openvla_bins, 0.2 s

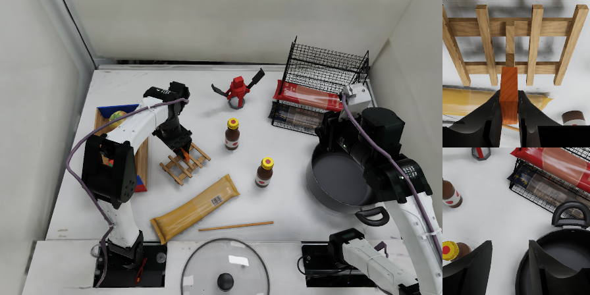R 267 -51 775, -25 -55 79, 96 -24 14, 36. L -124 17 973, -1 47 88, 69 -63 34, 14. Camera 951, 1 -49 -87

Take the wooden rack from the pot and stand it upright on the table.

128 129 130 129 129 127 105 128 130 131 128 128 128 0
